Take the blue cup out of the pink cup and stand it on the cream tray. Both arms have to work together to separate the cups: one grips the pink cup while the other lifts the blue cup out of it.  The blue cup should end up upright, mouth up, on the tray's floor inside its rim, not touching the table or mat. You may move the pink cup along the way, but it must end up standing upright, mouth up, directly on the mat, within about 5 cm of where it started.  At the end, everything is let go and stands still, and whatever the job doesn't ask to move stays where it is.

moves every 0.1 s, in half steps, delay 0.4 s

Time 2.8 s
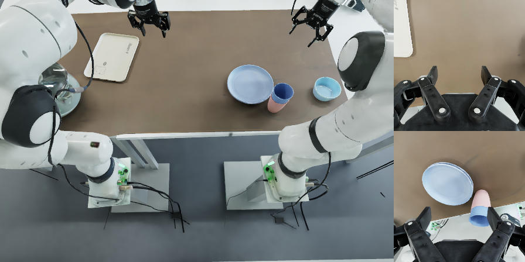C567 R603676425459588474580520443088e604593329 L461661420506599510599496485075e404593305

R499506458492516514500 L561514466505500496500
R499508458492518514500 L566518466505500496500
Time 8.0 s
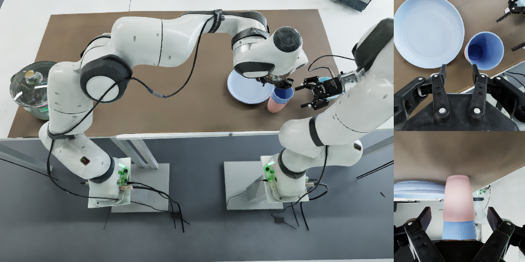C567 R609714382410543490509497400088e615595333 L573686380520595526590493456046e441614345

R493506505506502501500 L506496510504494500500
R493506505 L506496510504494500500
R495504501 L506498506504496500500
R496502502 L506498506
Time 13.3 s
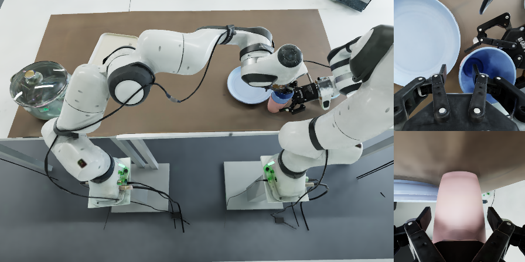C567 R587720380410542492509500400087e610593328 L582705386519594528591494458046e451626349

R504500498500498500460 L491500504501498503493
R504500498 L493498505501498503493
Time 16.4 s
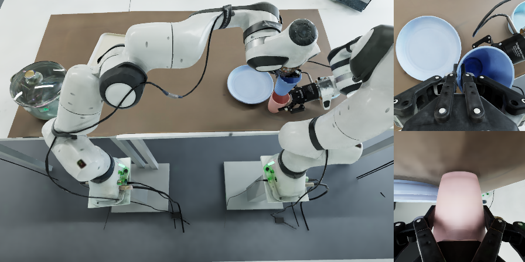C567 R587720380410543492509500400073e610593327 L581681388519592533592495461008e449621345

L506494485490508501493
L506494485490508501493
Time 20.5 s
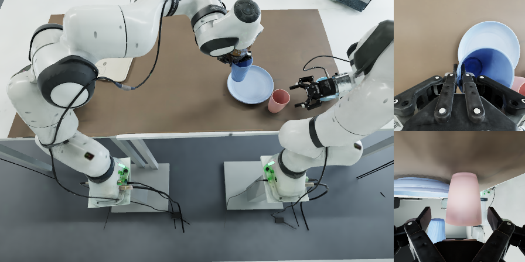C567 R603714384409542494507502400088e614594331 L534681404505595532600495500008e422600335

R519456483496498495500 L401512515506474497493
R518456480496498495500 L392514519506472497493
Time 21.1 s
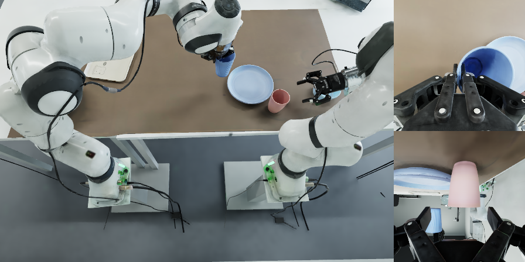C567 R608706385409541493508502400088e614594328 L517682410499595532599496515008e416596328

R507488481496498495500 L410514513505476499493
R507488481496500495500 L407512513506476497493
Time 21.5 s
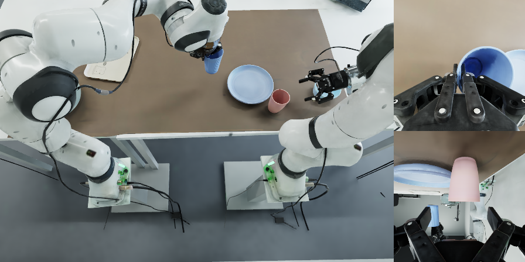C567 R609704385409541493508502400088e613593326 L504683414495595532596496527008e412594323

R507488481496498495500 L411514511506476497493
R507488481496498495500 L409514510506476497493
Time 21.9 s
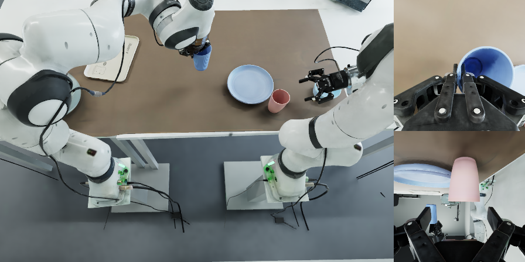C567 R609704385409541493508502400088e613593326 L494683418492595532594496535008e410594320

R504492486 L414512508505476499493
R503494488 L412514509505476499493
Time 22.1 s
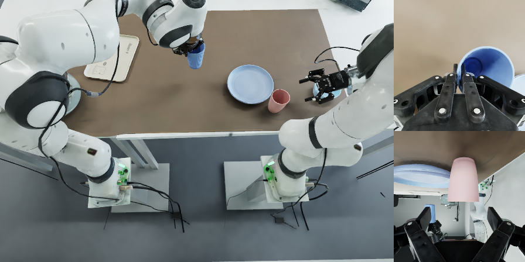C567 R609704384409541493509502400088e613593326 L488683420490594531592496540008e409593319

R501496491 L409514510505474499493
R499498495 L398516513505472499493
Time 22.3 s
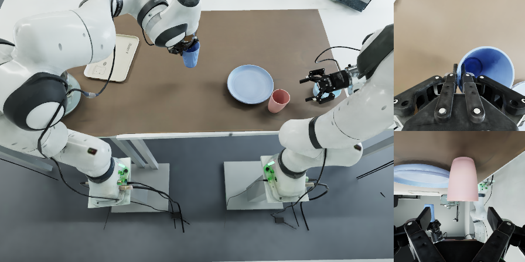C567 R610703384409542493509502400088e613593325 L482684422489594531589496545008e408593318

R497500498 L415514507505476499493
R495502497 L413514507505476499493
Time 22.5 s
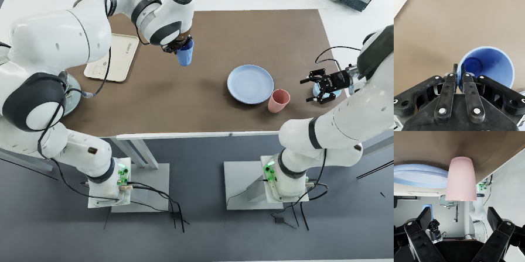C567 R610703383410542492509501400088e613593324 L475684424487594530586496550008e407593316

R495504497 L413514507506474497493
R496504500 L402514510506472497493
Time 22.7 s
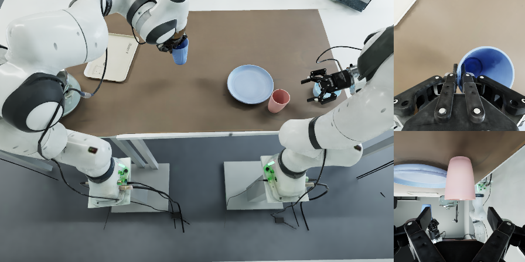C567 R611702383410543492509500400088e612593324 L470684425485594530584496554008e406593316

R496504500 L417514508505476499493
R496504500 L415514507505476499493
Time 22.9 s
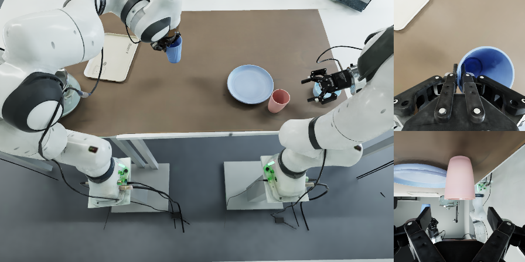C567 R611702383410543492509500400088e612593323 L464685428483594529581497558008e406593315

R496504500 L414514508505474499493
R496504500 L403514511505472499493
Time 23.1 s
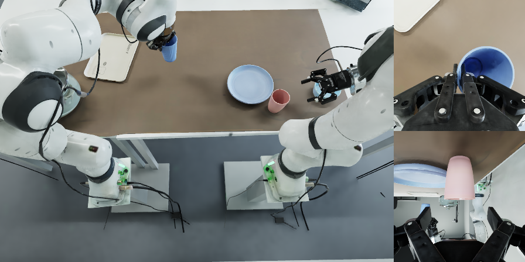C567 R610702383410543492509500400088e612593323 L459685429482594528578496562008e405593315

R497504501 L418512506505476499493
L415512507507476500493
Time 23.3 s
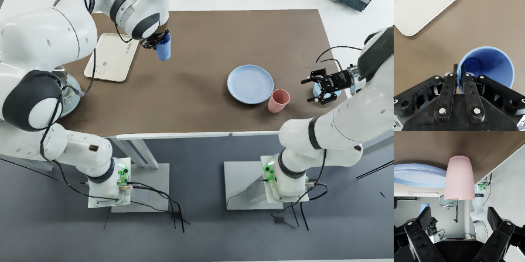C567 R610702382410543492509500400088e612593323 L452685431481594527575496566008e405592315

L414514506506476501493
L404514510506474501493
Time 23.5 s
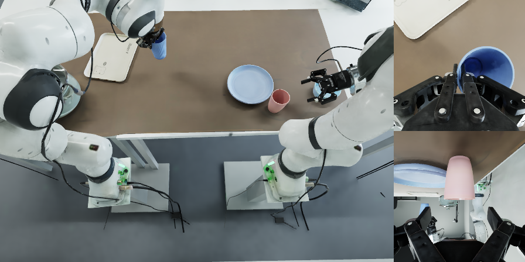C567 R610702382410543492509500400088e612593323 L447686433480595526571496570008e404592315

L420514507506478501493
L416514509506476501493
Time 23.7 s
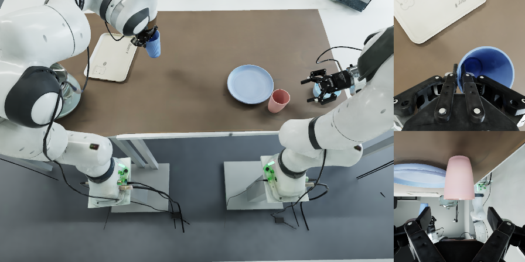C567 R610702382410542492509500400088e612593323 L440686436479595524566496575008e404592315

L414514513507476504493
L405516517507474504493
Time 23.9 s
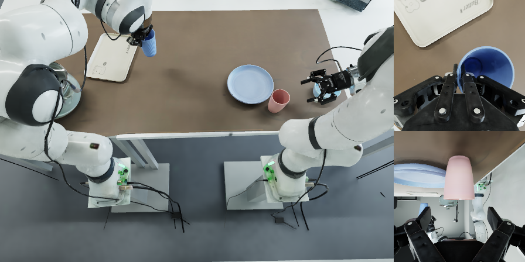C567 R610702382410542492509500400088e612593323 L434686437478595523562496578008e403592316

L421516512506478506493
L417520517504480505493
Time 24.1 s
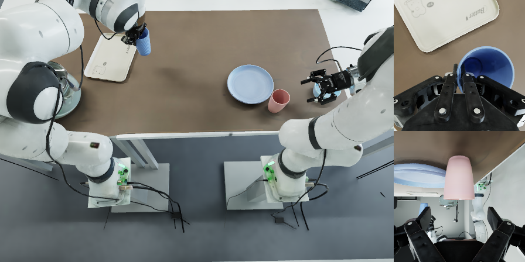C567 R610702382410542492509500400088e612593323 L428686439477595522558496581008e403592316

L416522521504482505493
L406524527504482505493
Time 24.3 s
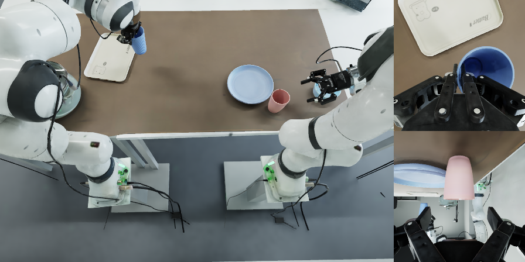C567 R610702382410542492509500400088e612593323 L424686440476595521555495584008e402592316

L423524525504484505493
L421524528504490505493
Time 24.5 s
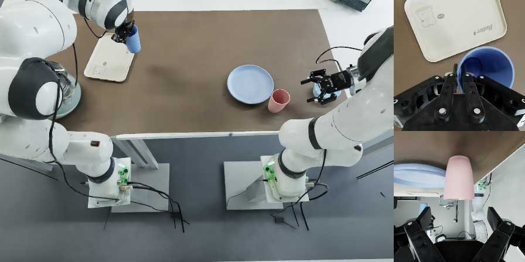C567 R610702382410542492509500400088e612593323 L418686441475595520550495586008e402592316

L421522533504496505493
L411522539504498505493
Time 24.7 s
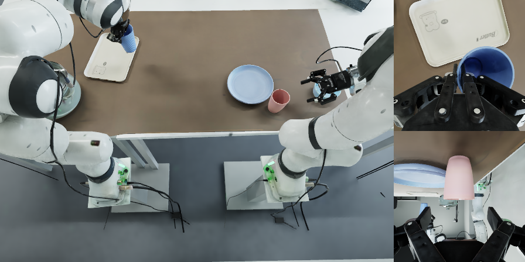C567 R610702382410542492509500400088e612593323 L411686442474595519546495589008e401592317

L425520533503502506493
L425536533501502505493
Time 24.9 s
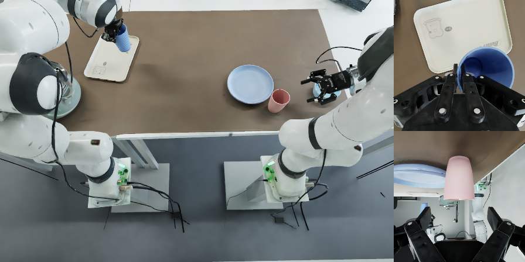C567 R610702382410543492509500400088e612593323 L405687443474595518542495590008e401592318

L430550533501504505493
L424564535501504505493
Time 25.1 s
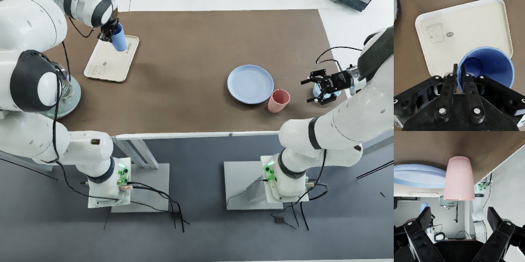C567 R610702382410543492509500400088e612593323 L400688445474595518541494591008e400592319

L440556528501504505493
L456574521
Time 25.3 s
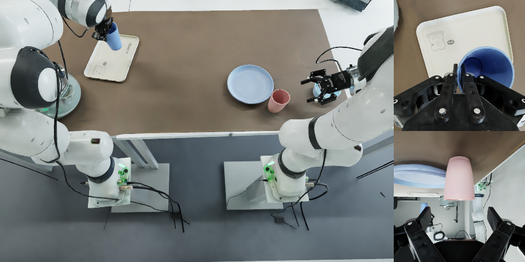C567 R610702382410543492509500400088e612593323 L395688447473595518540494591008e399592320

L473586515500504504493
L483580509500504504493
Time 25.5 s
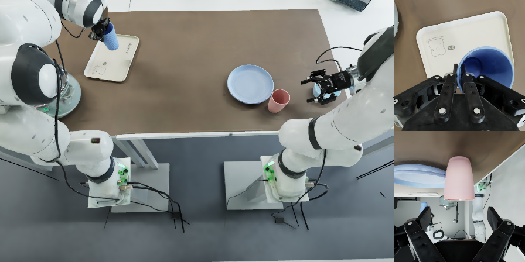C567 R610702382410543492509500400088e612593323 L389691449473594519540493591008e398593323

L489580503
L491574499
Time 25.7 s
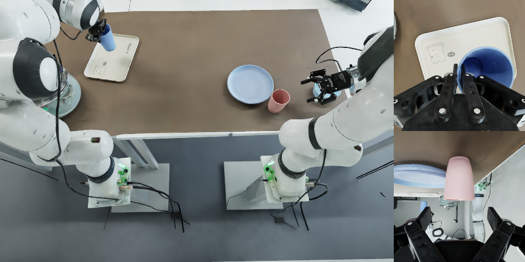C567 R610703382410543492509500400088e612593323 L385695451473594518540494591008e398593326

L493564496
L494556494505498503493
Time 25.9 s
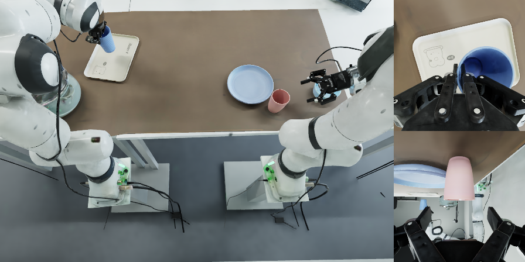C567 R610703382410543492509500400088e612593323 L384699452473595518541494591008e397594328

L495550493505498503493
L495546493505498503493
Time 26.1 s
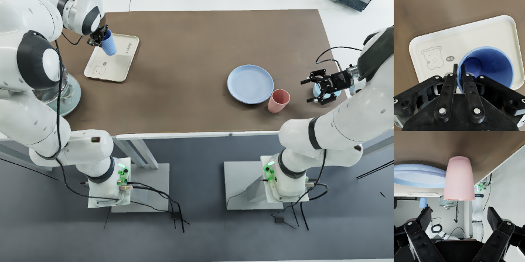C567 R610703382410543492509500400088e612593323 L384704452473595518542495591008e397594332

L495536493
L495528493
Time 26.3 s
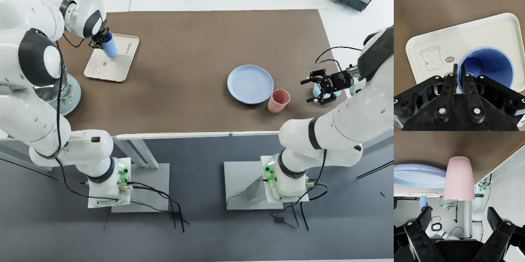C567 R610703382410543492509500400088e612593323 L384707453473595517542495590008e396595334

L495522493
L495518493
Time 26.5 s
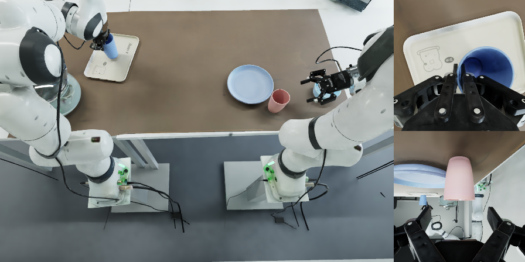C567 R610703382410543492509500400088e612593323 L384710453473595518542495590008e396595335

L496516491503498502537
L499512495502500501537
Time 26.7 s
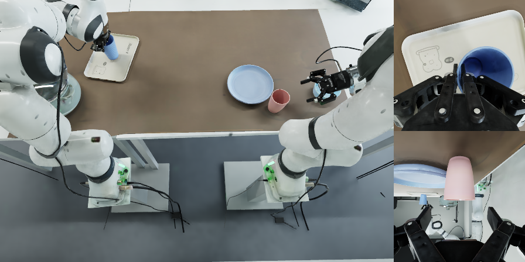C567 R610702382410543492509500400088e612593323 L384711453473595518542495590008e396595336

L499506497500500500537
L499502497500500500526
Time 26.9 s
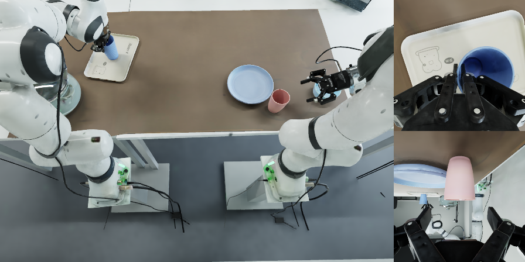C567 R610702383410543492509501400088e612593323 L383712453472594519542495590008e396596336

L498502499500500500515
hold
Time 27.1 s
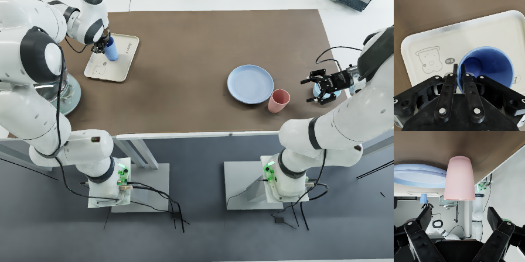C567 R610702383410543492509501400088e612593323 L383713452472594519542494591018e396596336

hold
hold
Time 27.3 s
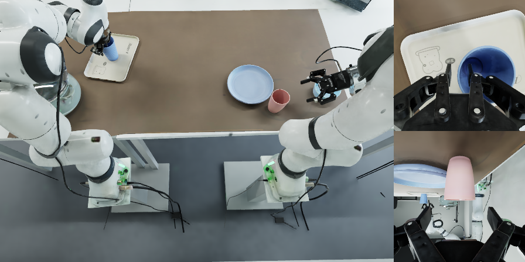C567 R610702383410543492509501400088e612593323 L383713452472594519542494591042e396596336

hold
hold
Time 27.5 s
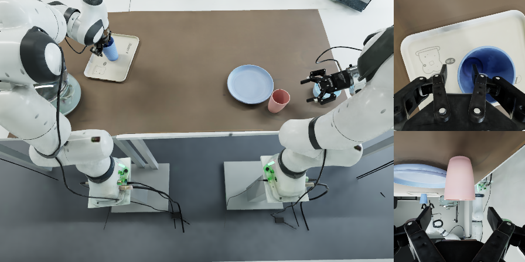C567 R610702383410543492509501400088e612593323 L383713452472594519542494591044e396596336

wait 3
L500478500
L500458500
L500432500
L501414498
L502408492
L506414490
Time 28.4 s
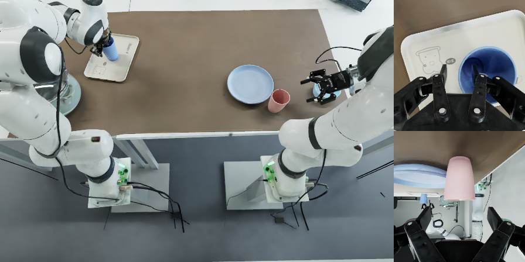C567 R610703382410542492509500400088e612593324 L383714452472594519542494591045e396596336

L511428488
L514444487495504497500
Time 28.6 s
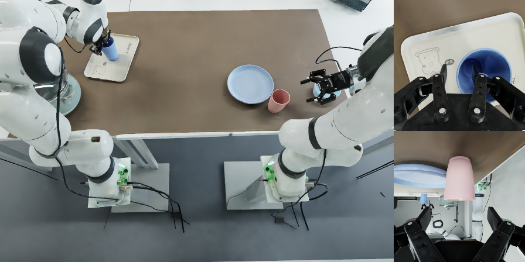C567 R610703382410542492509500400088e612593324 L383711453471594520542493591045e396595335

L516454488495504497500
L516462488493504496500
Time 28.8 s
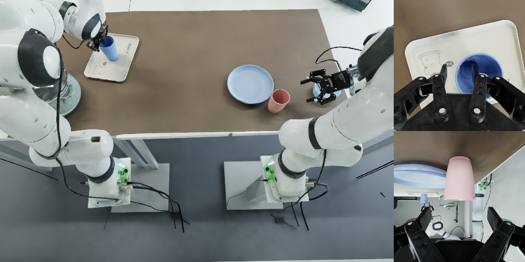C567 R610703382410542492509500400088e612593324 L382705453470593521541492591045e396595332

L516462488493504496500
L516462488493504496500
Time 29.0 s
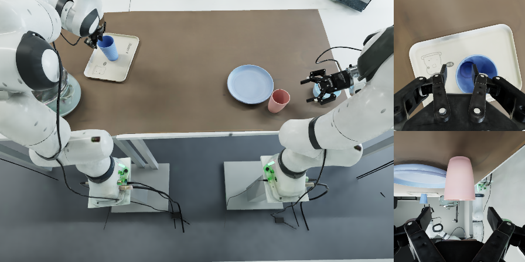C567 R610703382410542492509500400088e612593324 L381701453470593521541492591045e397594330

L518462489493504496500
L518464489493504496500
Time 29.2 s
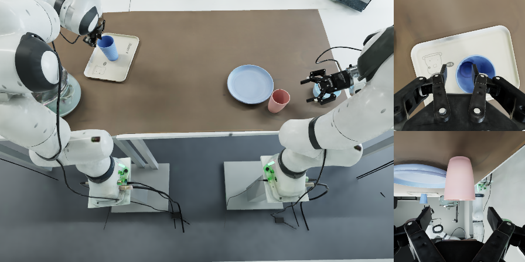C567 R610703382410542492509500400088e612593324 L381698453470593522541492591045e397594328

L518470489495504497500
L518476489496504495500
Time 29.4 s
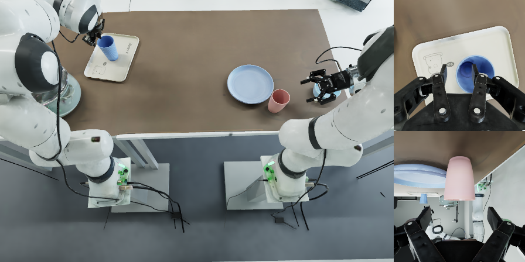C567 R610703382410542492509500400088e612593324 L381697453470593521541493591045e397594328

L519480488494504494500
L517482487494504494500
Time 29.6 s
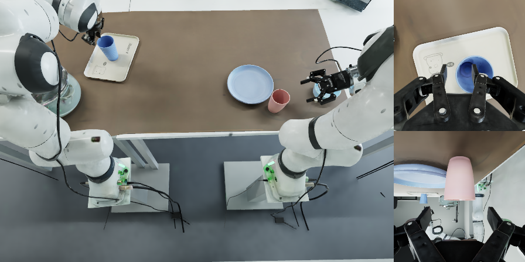C567 R610703382410542492509500400088e612593324 L381695453469593521540493591045e397594328

L517482487493504496500
L517480487495504497500
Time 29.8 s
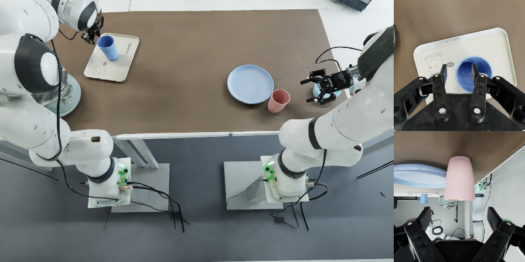C567 R610703382410542492509500400088e612593324 L381695453469593521540493591045e397594328

L516480488495504497500
L516480488495504497500
